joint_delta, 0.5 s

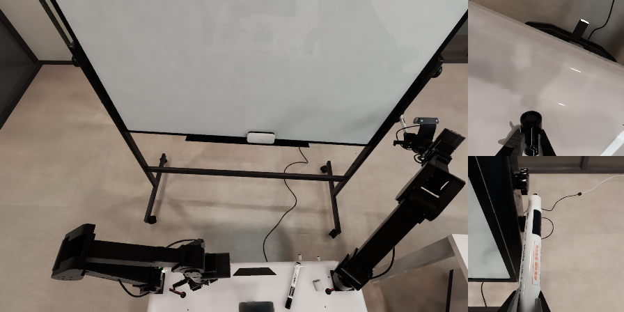R joints -46 125 95 -2 -34 -20, 493 -650 136, 88 -9 -46, -9 -100 1, 14. L joints -88 69 37 -58 -1 -110, 6 138 45, 0 0 -100, 37 -93 0, 15. Camera -127 27 919, 57 1 -82, -1 -100 -2

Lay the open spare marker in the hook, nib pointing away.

R544604643480537537486 L497525461570500496485
